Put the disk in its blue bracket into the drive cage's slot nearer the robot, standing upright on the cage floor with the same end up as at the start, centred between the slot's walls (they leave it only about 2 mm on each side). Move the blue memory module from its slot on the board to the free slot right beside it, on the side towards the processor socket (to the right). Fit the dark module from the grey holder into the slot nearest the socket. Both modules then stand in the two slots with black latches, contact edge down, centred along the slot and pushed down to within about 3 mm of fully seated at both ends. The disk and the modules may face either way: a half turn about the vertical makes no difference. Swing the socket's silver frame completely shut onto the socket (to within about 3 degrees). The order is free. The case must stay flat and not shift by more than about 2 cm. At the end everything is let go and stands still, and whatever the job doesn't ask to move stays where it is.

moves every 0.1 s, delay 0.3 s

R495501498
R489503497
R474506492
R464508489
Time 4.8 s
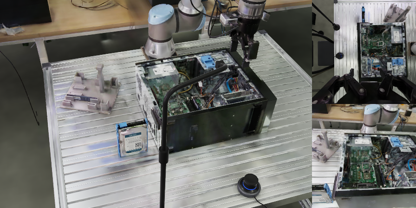C542 R569674496496600500473499596088

R448511484500501499500
R440513482
R432515480
R433515480499501499500
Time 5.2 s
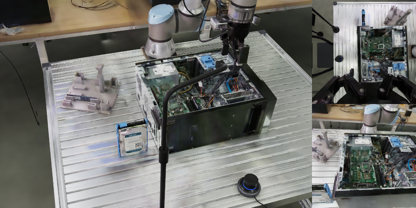C542 R554678492497600501474498596088

R432515480
R432516480
R432516479500500499500
R432517479
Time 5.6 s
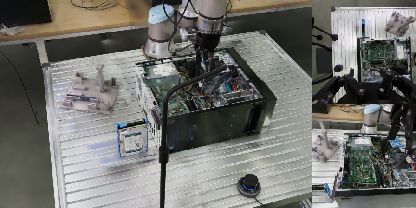C542 R533683486498600500475499597088

R432517479501501498500
R432516479
R437515481
R443513482
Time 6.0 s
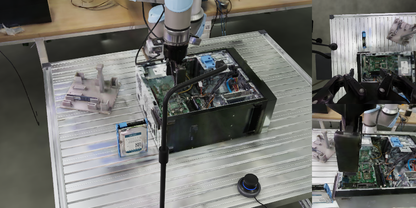C542 R509689478499600500475499597088

R454511485
R462509488500501499500
R476506492
R483504494
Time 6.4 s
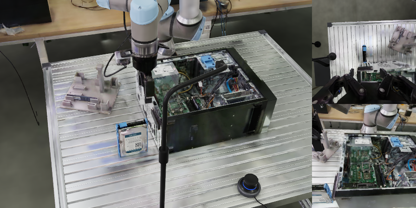C542 R488694472500600501476499597088

R493502497
R496501499
hold
hold
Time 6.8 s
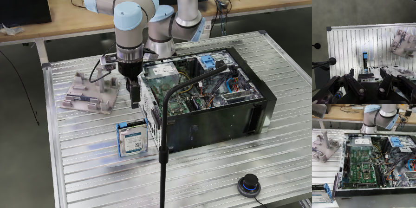C542 R481696470500600501477499597088

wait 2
R499506500500499500461
R499512499500499500461
R499529499500498500463
R500541499500497500479
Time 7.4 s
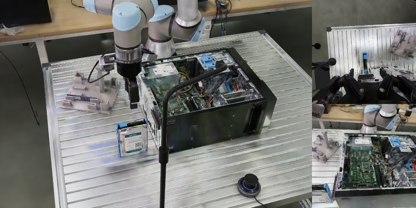C542 R481696470500600501476499597086

R500548500500496500495
R500546500500496500500
R500541500
R501538500
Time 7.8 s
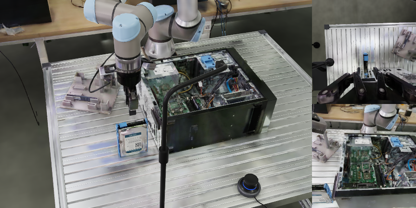C542 R480708469500600500473500596049

R501527501
R501519501
R501508501
R501504500
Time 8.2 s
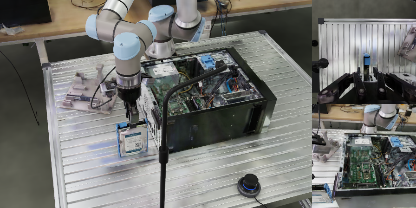C542 R480722469500600500471500596049

R501501501500500500460
R501501501500500500460
R501501501500500500460
R501500500500500500470
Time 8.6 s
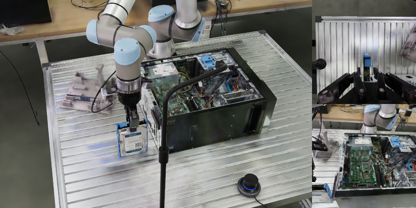C542 R480723469500600500471500596047

R501500500500500500475
R501500500500500500475
R501500500500500500475
hold
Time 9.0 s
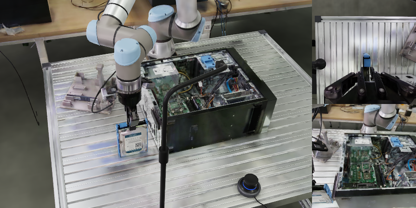C542 R480724469500600500471500596026

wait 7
R500494500
R500489500
R500474500
R500463499
R499446499
R499438499
R499429499
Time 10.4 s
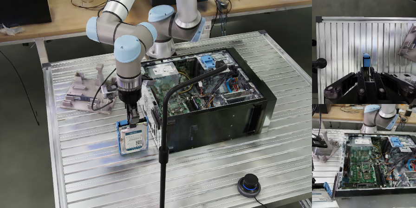C542 R480715470501600501471499596026

R499429499
R498428499
R498429499
R499435500
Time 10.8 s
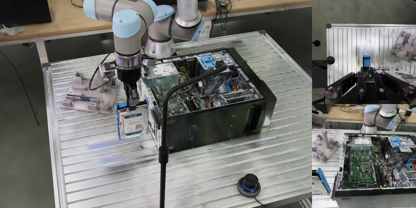C542 R481694469501600501471499596026

R500441500
R510456505
R520468508
R539486516
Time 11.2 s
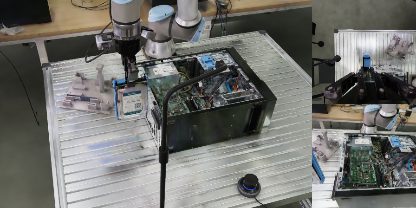C542 R481671469500600501471499596026

R550491519
R561497524
R562497525
R564498526
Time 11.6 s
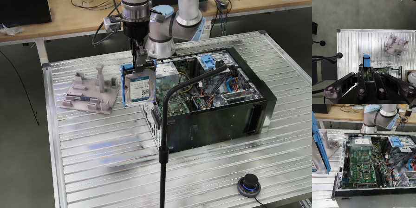C542 R492664474501600501471499596026

R563498526
R563498525
R563498525
R564499525
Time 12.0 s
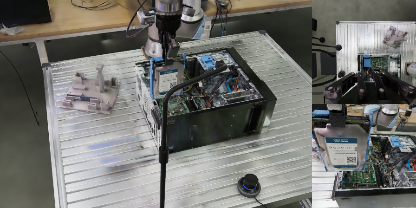C542 R515663483501600501471499596026

R563499525
R564498525
R563498525
R562498525
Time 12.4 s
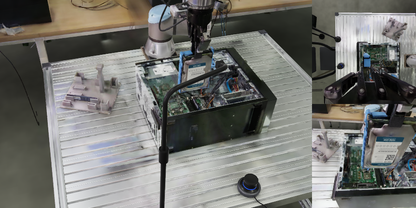C542 R539663492500600501471499596026

R559499524
R552499520
R545500517
R532506512
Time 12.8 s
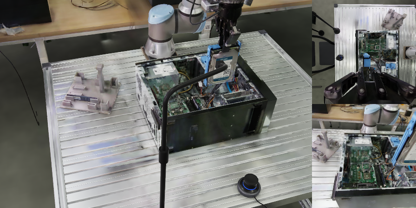C542 R564663502500600501471499596026

R524511509
R513524505
R509532502
R503537500
